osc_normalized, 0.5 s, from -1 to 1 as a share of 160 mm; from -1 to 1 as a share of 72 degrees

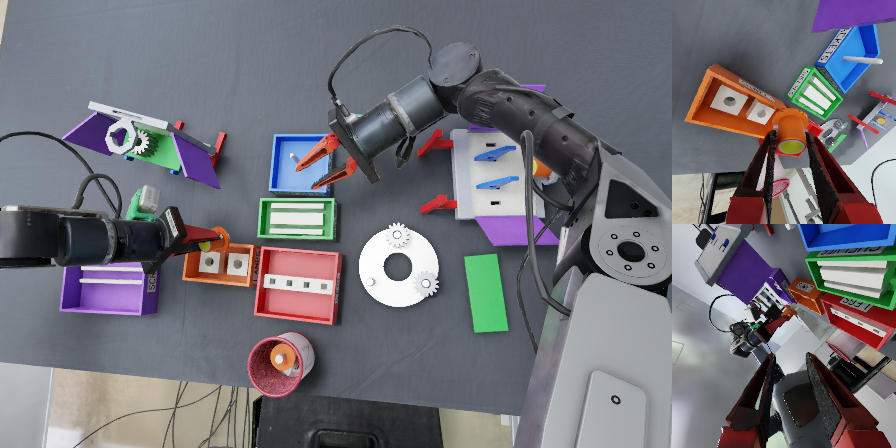R 438 -76 168, -44 87 -21, -60 -46 -66, 30. L 345 112 129, 9 -41 -91, 51 -77 40, 29. Camera 297 -210 676, 13 19 -97, 1 -98 -19

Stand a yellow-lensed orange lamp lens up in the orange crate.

[0.000, 0.000, 0.000, 0.000, 0.000, 0.000, 0.27, -0.068, 0.000, -0.070, 0.031, 0.172, 0.049, 0.99]
